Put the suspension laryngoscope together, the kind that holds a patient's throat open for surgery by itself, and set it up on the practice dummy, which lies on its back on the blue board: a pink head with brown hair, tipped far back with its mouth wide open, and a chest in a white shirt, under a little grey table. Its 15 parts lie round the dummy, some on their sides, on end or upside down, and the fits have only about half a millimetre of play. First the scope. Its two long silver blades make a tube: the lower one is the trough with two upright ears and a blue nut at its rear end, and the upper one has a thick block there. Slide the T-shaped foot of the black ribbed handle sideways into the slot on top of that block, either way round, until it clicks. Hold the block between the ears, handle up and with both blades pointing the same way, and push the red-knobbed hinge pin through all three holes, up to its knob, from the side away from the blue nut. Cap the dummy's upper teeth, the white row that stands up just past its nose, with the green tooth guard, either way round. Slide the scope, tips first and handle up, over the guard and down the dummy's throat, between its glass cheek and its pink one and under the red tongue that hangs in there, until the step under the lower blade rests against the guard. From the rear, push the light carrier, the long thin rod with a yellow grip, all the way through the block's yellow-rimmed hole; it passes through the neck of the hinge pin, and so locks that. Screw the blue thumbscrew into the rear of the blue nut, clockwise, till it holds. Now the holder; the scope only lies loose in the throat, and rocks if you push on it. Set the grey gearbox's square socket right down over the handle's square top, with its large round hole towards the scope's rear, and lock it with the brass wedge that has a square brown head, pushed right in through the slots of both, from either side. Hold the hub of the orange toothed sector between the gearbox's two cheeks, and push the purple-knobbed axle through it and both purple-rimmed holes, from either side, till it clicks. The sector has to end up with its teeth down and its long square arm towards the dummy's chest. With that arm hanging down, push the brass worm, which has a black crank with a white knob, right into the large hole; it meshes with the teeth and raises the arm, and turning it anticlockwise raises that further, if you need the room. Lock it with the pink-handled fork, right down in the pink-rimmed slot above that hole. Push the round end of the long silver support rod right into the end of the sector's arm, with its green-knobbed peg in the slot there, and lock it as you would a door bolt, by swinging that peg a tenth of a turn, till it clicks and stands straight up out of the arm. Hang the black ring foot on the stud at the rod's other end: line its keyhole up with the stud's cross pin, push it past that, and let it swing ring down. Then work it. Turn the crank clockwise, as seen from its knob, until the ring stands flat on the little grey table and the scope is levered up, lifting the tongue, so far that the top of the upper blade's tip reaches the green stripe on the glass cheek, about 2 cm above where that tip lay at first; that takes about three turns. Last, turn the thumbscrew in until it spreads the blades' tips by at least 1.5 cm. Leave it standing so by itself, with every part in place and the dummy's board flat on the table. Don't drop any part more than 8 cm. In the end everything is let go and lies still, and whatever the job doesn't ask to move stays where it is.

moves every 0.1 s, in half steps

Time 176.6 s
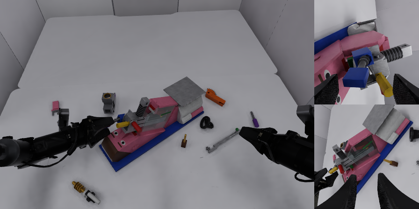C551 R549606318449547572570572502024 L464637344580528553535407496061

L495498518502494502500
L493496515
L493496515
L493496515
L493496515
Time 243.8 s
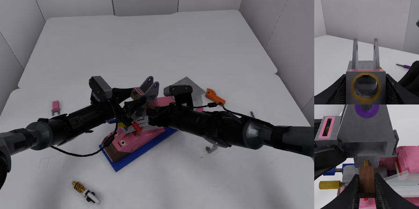C551 R494627350431545557572545552016 L487615356580511559559500419038

R491496511502500504490
R493496512
R493496512
R500500500500500500490
hold
R502500500
R502498498
hold
R500496504502500502490 L506500496
R495492508504500506490 L511498493500504498490
R493486512506500506490 L515498489
R489482515506500506490 L519496485500506498490
R487482513506502506490 L519496485500506498490
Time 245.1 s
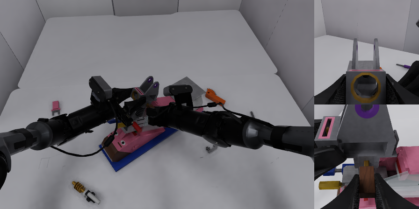C551 R494627350431545557573545552016 L487615356580511559559500419038

R487482513504506506490 L517496487500506498490
R489482513502502504490 L517496485500506498490
R491480515500496504490 L517496487500506498490
R493482515503494510490 L519496485500506498490
R491486513507492513490 L519496485502508498490
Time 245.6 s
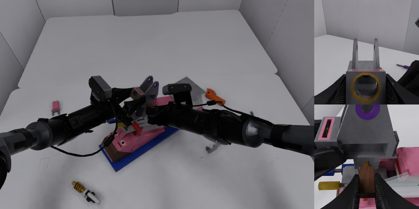C551 R493626351431546556573544553016 L487615356580511559559499419038

R489486509511498513490 L519496485502508498490
R487486507511504513490 L517496485502506498490
R489484507507504509490 L517496487500506498490
R491482511504500506490 L515496489500506498490
R493486510500500506490 L509498493498504498490
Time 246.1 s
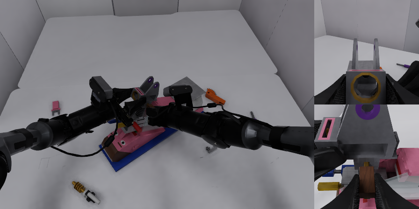C551 R493627350431544558572545553016 L488615356580511559559501419038

R493492508 L504498498498500498490
R496494506502500502490 L502498498
R496496506 L498498502
R498500504500500500490 L496500504498498500490
R498500504 L496500504
R498500504 L496500504
R498500504 L496500502
R498500504 L496500502
R498500504 L496500502
R498500504 L496500504
R498500504 L496500502
R498500504 L496500502
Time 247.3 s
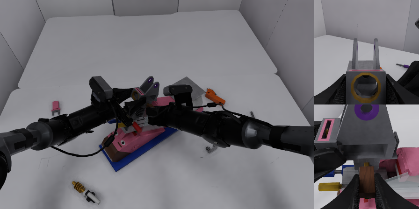C551 R493627351431544558572545552016 L488615356580511559559500419038

R498500504
R498500504
R498500504
R498500504
R491490509504498506490 L502498498500500498490
R487482515507498511490 L506498494500502498490
R483474519509498513490 L513496491502506498490
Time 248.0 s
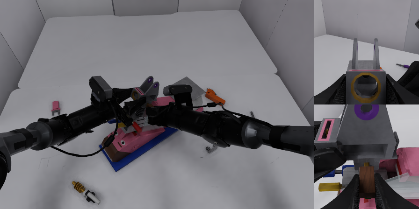C551 R493627351431544557572546552016 L487615356580511559559500419038

R476464522511498515490 L517496487502508496490
R474464520511500513490 L515496487502506496490
R474464520509504513490 L515496489500506496490
R478464520507498511490 L515496489500506496490
R480464521505494510490 L517496487500506496490
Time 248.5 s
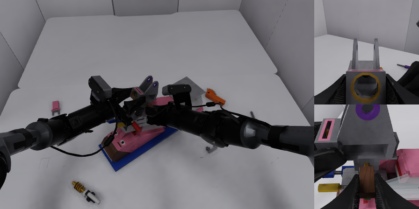C551 R493626351432544558573545552016 L487615356580511559560499420038

R482466521507492515490 L517496487502508498490
R481468519513490517490 L517496485502508498490
R481470515517496519490 L517496487502508498490
R479470512515502519490 L519496485502508498490
R481468513511502515490 L517496485502508498490
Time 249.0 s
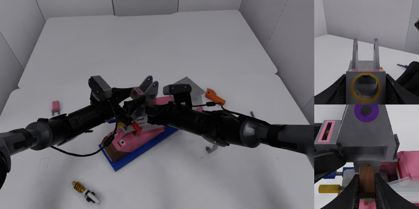C551 R493626352430542558571545554016 L487615356580511559560499420038

R483466515507500511490 L517496487502508498490
R487476513503498508490 L513496489502506498490
R489482511504500506490 L511498491
R491486509504500504490 L508498495502504498490
R491490507 L506498494
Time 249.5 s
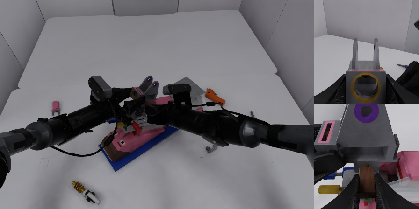C551 R492626352430542558571546553016 L487615356580511559560499420038

R494496506502500502490 L504498496502502500490
R496500504500500502490 L502500498
R498504502498500500490 L500500500502500500490
R498504504
R498504504
R498504504
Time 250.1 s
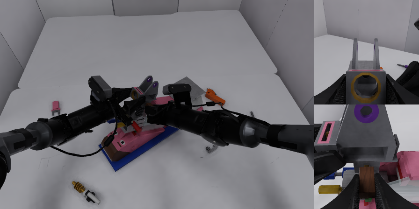C551 R492626352430542558571546553016 L487615356580511559560499420038

R498504504
R498504504
R498504504
R498504504
R498504504
R500502504
R500498502
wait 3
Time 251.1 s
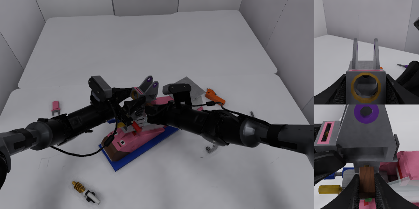C551 R492626352430543558571546553016 L487615356580511559560500420038

hold
R502498502
R502496502502500502490
R502496502
R502496502
R502496502
R502496502
R502496502
R502496502
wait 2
R502496500
R502494498
R502494498
R504494500
R504494500
R504494500
R502494500
R502494500
R502494500
R500496500
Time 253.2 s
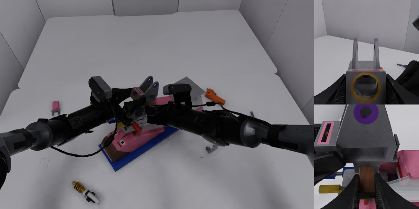C551 R493626351430543557571546553016 L487615356580511559559501419038

R500496500
R500496500
R500496500
R500496500
R500496500
R500496500
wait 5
R492484503508504505490 L504500498500502500490
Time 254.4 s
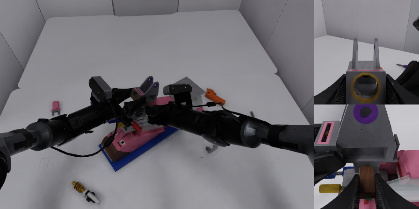C551 R493626351430542558571546553016 L487615356580511559559500419038

R483470507513508507490 L509498493500504498490
R479458514515508511490 L513498491
R474444520517504517490 L517496487500508498490
R475446518513504517490 L517498487498508498490
R475446516511506517490 L517498487498506498490
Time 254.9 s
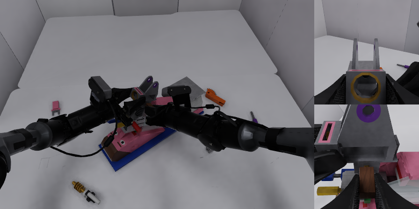C551 R492626351432541561573543552016 L487615356580511559559500419038

R477446516509500515490 L517496487500506498490
R479446518505494512490 L519496487500506498490
R481448519509492517490 L519498487500506498490
R481452517515492519490 L519498485502508500490
R479452512519498519490 L521498486502508500490
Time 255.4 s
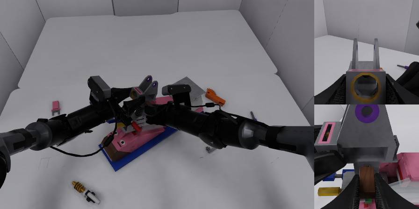C551 R492626352431541560572545553016 L487615356580510559560499420038

R477452510519504519490 L521498486502508500490
R479450512515504515490 L519496485500508498490
R479448516511500513490 L517498487500506498490
R483460513507500511490 L513498491
R487468511506500506490 L510498495500504500490
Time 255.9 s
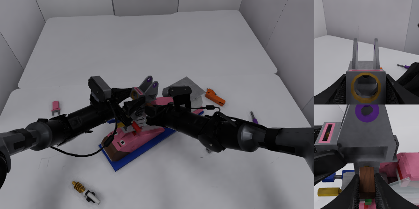C551 R492626352432539562573545552016 L487615356580511559560500420038

R489476507504500504490 L508498497
R491480507 L506498496500502500490
R491480507 L506498496
R494486506502500502490 L504500498
R496492504500500500490 L502500500500500500490
R498496502 L502500500
R500500500498502498490 L500500502
R498502500
hold
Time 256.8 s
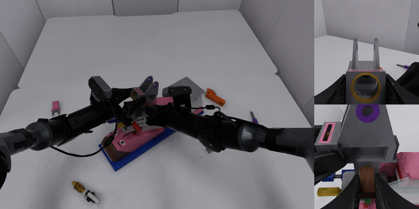C551 R492626352432540562573544552016 L487615356580511559559500419038

hold
hold
hold
R489478509506500504490 L504498498
R481456517511502511490 L508498495500502500490
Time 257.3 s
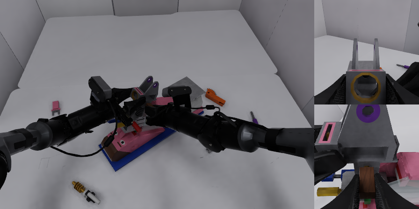C551 R492626352433540562574543552016 L487615356580511559559500419038

R474436524517500517490 L513496491500504498490
R468416530522500526490 L517496485500506498490
R468418528520502526490 L517498487500506498490
R466418525518506523490 L517496487502506500490
R468418526518500521490 L517496485502506500490
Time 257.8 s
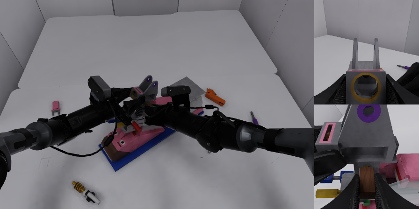C551 R492626352434540563575542551016 L487615356580510559560498420038

R470418526516494521490 L517496485502506500490
R472420526518492525490 L519498485502508500490
R474422526524492528490 L519496483504508500490
R470424522528498528490 L519496483504508500490
R468424520528504530490 L519498483504508502490
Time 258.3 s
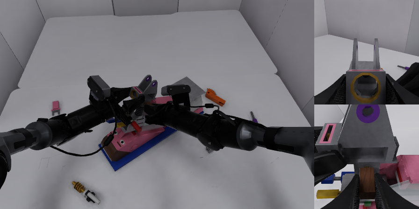C551 R492626353432539563573543552016 L486615357579510560560497420038

R472422522524502526490 L519498483504508502490
R472422522518500521490 L519496483504508500490
R479440516511498517490 L517498485504506502490
R483454511509498513490 L513498489504506502490
R487466507505498508490 L513500489504504502490
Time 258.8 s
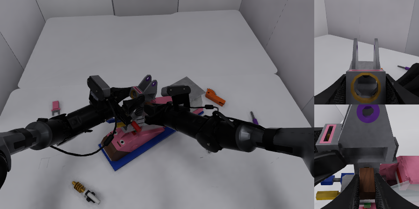C551 R492626353433538563574543552016 L486615357579510560560497420038

R490474505504500506490 L511500491504504502490
R490474505504500506490 L511500491504504504490
R492480503504500504490 L509500491
R494486502502500504490 L509500493
R494490500500500502490 L506500494504502504490
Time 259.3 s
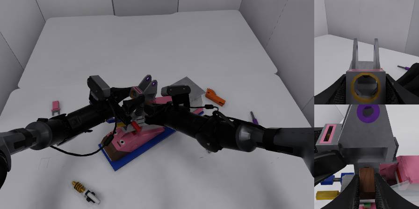C551 R492626353433539563574543552016 L486615357579510560560497420038

R496496498498500500490 L506500494504502504490
R498500496 L504500496504502504490
R500506496496500498490 L504500496504500504490
R498506496 L502502496504500504490
R498506496 L502500496504500504490
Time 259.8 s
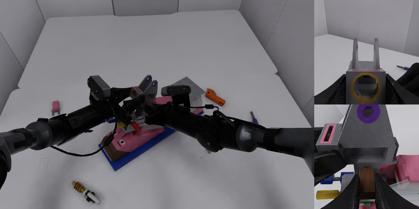C551 R492626352433539563574543552016 L487615357580510560560496420038

R498504496 L502502496506502504490
R498504496 L502502496506502504490
R498504496 L502502496504502504490
R498504498 L502500496504500504490
R498504498 L502500498504500504490
R498504498
R498504498
R498504498
R498504498
R498504498
R490482505510502505490 L506500494504502504490
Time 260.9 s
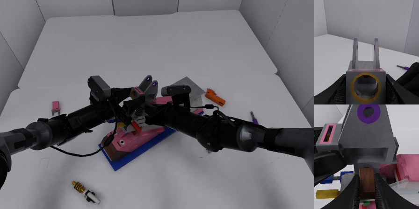C551 R492626352434540563575542551016 L487615357580510559560497420038

R481462511519504510490 L511498491504504502490
R475442518525504516490 L515498487504506502490
R468422526528502524490 L519496483502508500490
R468424524526504524490 L519496485502508498490
R468426522524506522490 L519496485500508498490
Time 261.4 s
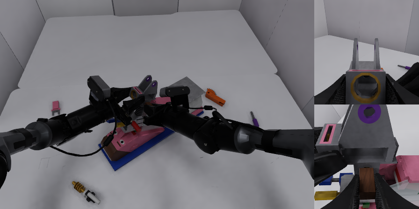C551 R492626353436539566576541550016 L486615357580510560560499420038

R470424522523502520490 L519496485500508498490
R474424524521494518490 L521496484500508498490
R474426524522492522490 L521496484500508498490
R476428522528492524490 L521496484502508500490
R474428522530498524490 L521496484502508500490
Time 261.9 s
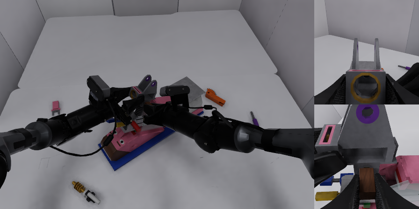C551 R492626353434539565575542551016 L486615357579510560561498420038

R472430520532504525490 L521496484502508500490
R474428520529502520490 L521496484502508500490
R474426520525500518490 L521496482502508500490
R481444515517498511490 L519498485502506500490
R485458509513498509490 L515498487
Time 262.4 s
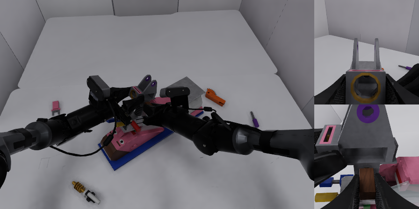C551 R491626353435537567575542550016 L486615357579510560561498420038

R488468505510498505490 L513498489
R490476503508498503490 L513500491502504502490
R490476503508498503490 L513500491
R492482501508498503490 L511500491
R494488500506498500490 L511500493
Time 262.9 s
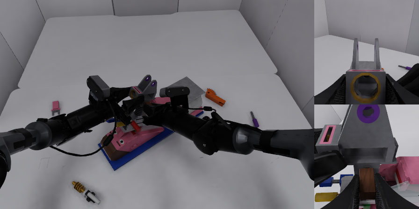C551 R491626353435537566576542550016 L486615357579510560561498421038

R496492498504498498490 L509500493
R496498496 L508500495502502502490
R498504494502498496490 L506500494
R500508494500498496490 L504500496
R500508494 L506500496
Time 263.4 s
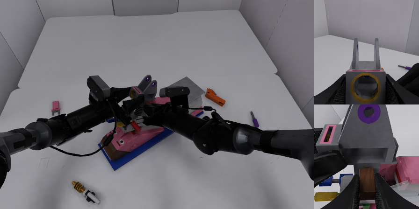C551 R492626353435538566576541551016 L486615357579510560560498420038

R498506494 L506500496
R498506494 L504500496
R498506494 L504500496
R498506494 L504500496
R498506494 L504500496
R498506494 L504500496
R498506494 L504500496
R500508494 L500500500502500502490
R502508494 L494502504500498502490
R504508496500500496490 L492502505
R504508496 L492502505
R504508494 L492500505
R504508496 L492502505
R504508496 L492502505
R504508496 L492500505
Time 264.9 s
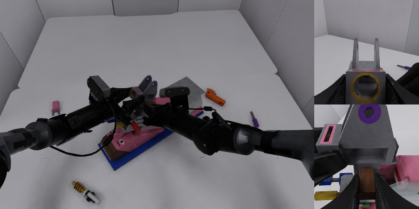C551 R492626352436538566576540550016 L486615357580510559560498420038

R502508498 L492500505
R502506498 L491500507
R502506498 L491500507
R502506498 L492500505
R502506500 L492500505
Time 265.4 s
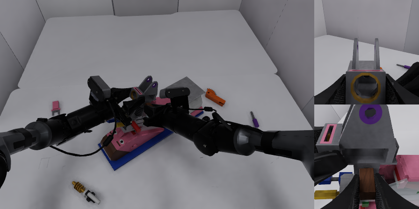C551 R492626352436538566576540551016 L487615356580511559559499419038

R502506500 L492500505
R500504500 L492502505
R502504500 L494502506
R502504500 L494502506
R500504500 L494500504
R502504500 L496500504
R502504500 L496502504
R502504500 L496502504
L496500504
L498500504
L498500504
L498500502
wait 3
R500504500498500500514
R500502500498500500514
R500502500498500500510
R498494502
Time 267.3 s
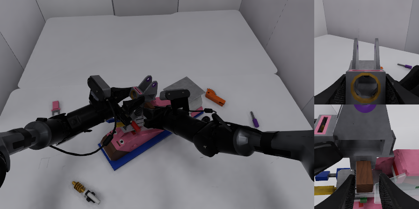C551 R492628352436540566577540550028 L486615357580511559560500420038

R498488504
R498488504
R498488504
R498490502
R498490502
R498490504
R498490504
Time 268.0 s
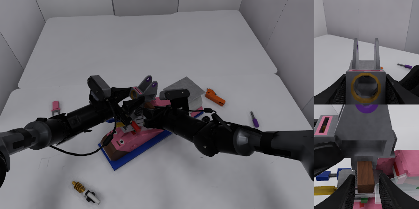C551 R492628351436540565577540550028 L486615357580511559560500420038

R498492502
R500496500
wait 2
R517484481502500500500 L500502500500498500516
R533470464504500502500 L500502500500498500516
R548454474510500501500 L477496482500500500513
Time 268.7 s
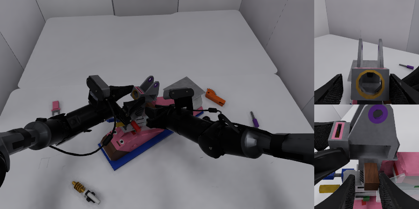C551 R495623349435538566576540551028 L485615357579511561561499421051

R553444494514500501500 L459490461
R538458503512500499500 L467488461502506500500
R534460523514502499500 L466474473506498500500
R533462537514502497500 L459466487506488502500
R531464539514502497500 L463466489506486502500
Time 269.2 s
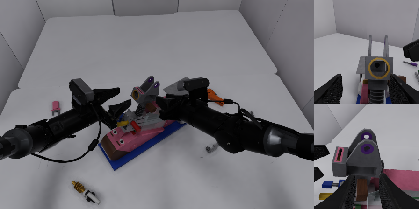C551 R503613353436531570576534554028 L475613353575512565565501424052

R534460549518502495520 L460462501506478500500
R538464557521502494520 L457458511506470500500
R534470553519502493510 L465462511506474500500
R538482557517500491500 L461458509506472500500
R541494563517500489500 L457456507506470500500
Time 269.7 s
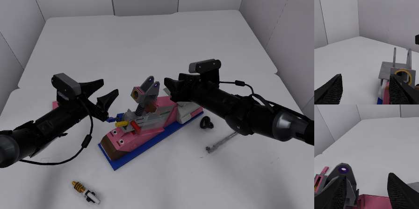C551 R511606364438524575579523557047 L466605356561510579579503439052

R536502557513500489500 L461462505504474500500
R540512555513500489500 L460460501502472498500
R544520558513500487500 L454460496500470496500
R538522551511498489500 L460464495500474496500
R542530551509498489500 L459466491500474496500
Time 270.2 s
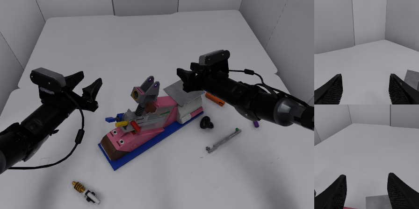C551 R520608376441523577580511559047 L455598357542508591591501458052

R546536550507496487500 L455466486498472494500
R541534543505496488500 L463470485498474494500
R543542539503496488500 L462472479497474492500
R545550540503496488500 L462474473495474490500
R540546533503494490500 L468478473493478489500
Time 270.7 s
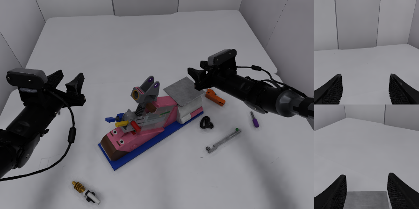C551 R530615385441525577579501561047 L444593353522510597598495479052

R544552531501494490500 L471482466491480487500
R548556528499494490500 L469486459489480485500
R542552523499494492500 L475488462491484485500
R545558520497494492500 L479494456489484483500
R547562518497492492500 L482498450487486481500
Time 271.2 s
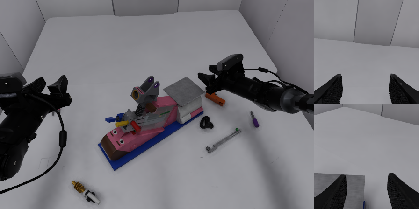C551 R540625390440529575577495564047 L436591346508516598598482495052

R543556515496492494500 L487500455487488483500
R545562510494492494500 L496504452486492479500
R548566508492492493500 L500506444486494477500
R542558505492494495500 L504508448488496477500
R546562502492494495500 L512510447486498475500
